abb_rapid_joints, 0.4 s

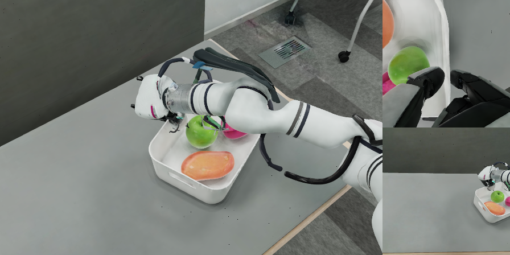R joints 28 -38 -110 86 40 -40 -15, 457 -238 79, -3 -41 -91, 100 -5 -1, 3, tips 27 53 153, 25 81 158, 8 64 88, -10 70 89, -30 71 85. Camera 161 222 766, 28 -54 -79, -88 -47 0
MoveAbsJ [27.7,-38.1,-110.4,85.7,40.3,-39.5,-15.5], vmax, fine, tool0;
g_MoveTo 2.9;
Set_thumb [27.0,52.7,153.0];
Set_index [24.9,80.9,158.3];
Set_middle [7.8,63.6,88.1];
Set_ring [-10.4,69.7,88.8];
Set_little [-29.9,70.8,84.7];

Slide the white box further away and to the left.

MoveAbsJ [33.2,-49.2,-113.2,87.7,27.1,-47.8,-9.0], vmax, fine, tool0;
g_MoveTo 0.0;
Set_thumb [27.0,52.8,153.0];
Set_index [24.9,80.8,158.3];
